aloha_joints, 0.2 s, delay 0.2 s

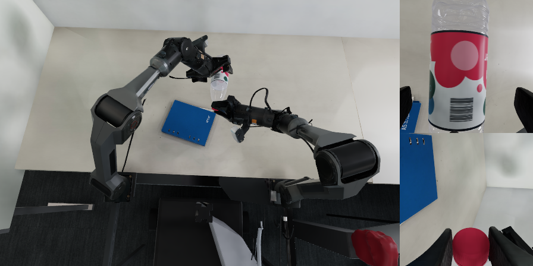R joints 18 92 -31 -68 -53 -56, 270 -41 172, 33 87 -36, 15 33 93, 31. L joints -32 119 -103 -30 54 -22, 396 -41 185, 15 -56 -82, 1 -82 57, 98. Camera -41 15 878, 29 0 -96, 3 -100 1
[-0.565, 2.082, -1.797, -0.515, 0.947, -0.381, 0.99, 0.316, 1.609, -0.533, -1.180, -0.919, -0.978, 0.31]

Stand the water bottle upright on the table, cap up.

[-0.517, 1.975, -1.775, -0.468, 1.069, -0.404, 1.00, 0.192, 1.534, -0.516, -1.265, -0.973, -0.788, 0.21]
